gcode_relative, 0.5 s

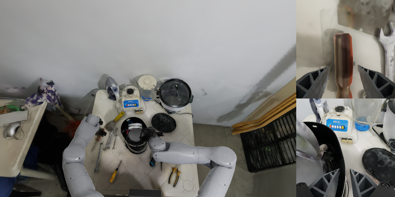R 448 4 235, 68 24 -70, 30 -95 -3, 15. L 466 372 19, 0 0 -100, -33 -94 -1, 43. Camera 61 -3 1344, 49 1 -87, 4 -100 1

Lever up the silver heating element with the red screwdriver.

T1 G91 G1 X-10.4 Y-4.8 Z21.8 A0.0 B0.0 C0.0 S15.4
T2 G91 G1 X-0.1 Y0.2 Z29.5 A0.0 B0.0 C-0.2 S47.4
